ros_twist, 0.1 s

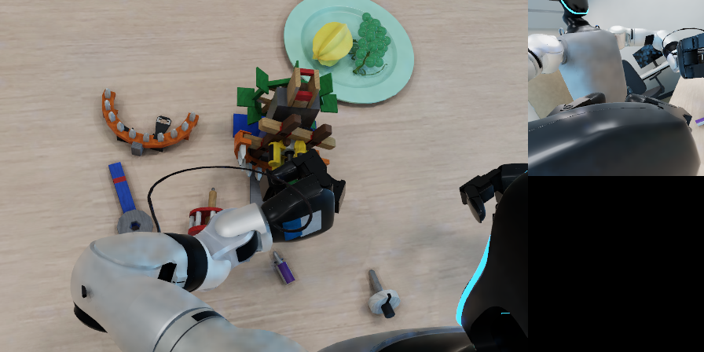R 198 -196 183, -54 79 30, 60 60 -52, 21, tips -33 71 132, -34 98 125, -59 42 53. L 295 25 120, 86 -12 -50, -11 -99 6, 14, tips 24 73 117, 24 96 119, 54 44 49. Camera 6 210 728, 41 -20 -89, -6 -98 19

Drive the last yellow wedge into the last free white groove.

right_twist: {linear: {x: 0.000, y: 0.000, z: 0.000}, angular: {x: 0.00, y: 0.00, z: 0.00}}
right_gripper: {position: 0.027}
right_thumb: {thumb_x: 0.000, thumb_y: 0.000, thumb_z: 0.000}
right_index: {index_x: 0.000, index_y: 0.000, index_z: 0.000}
right_middle: {middle_x: 0.000, middle_y: 0.000, middle_z: 0.000}
left_twist: {linear: {x: 0.000, y: 0.000, z: 0.000}, angular: {x: 0.01, y: 0.00, z: -0.03}}
left_gripper: {position: 0.000}
left_thumb: {thumb_x: 0.000, thumb_y: 0.000, thumb_z: 0.000}
left_index: {index_x: 0.000, index_y: 0.000, index_z: 0.000}
left_middle: {middle_x: 0.000, middle_y: 0.000, middle_z: 0.000}
